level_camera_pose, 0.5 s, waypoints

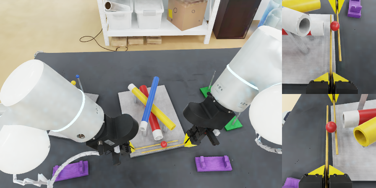R 142 560 287, -43 87 -23, -20 15 97, 3. L -40 560 265, 46 88 9, 21 -1 -98, 4. Camera 592, -1 75 66, 100 1 0
R535640322457587477480515597003 L490640316546588509521499402004

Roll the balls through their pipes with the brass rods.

R535641322457587477480515597000 L489640316546588509521499402000
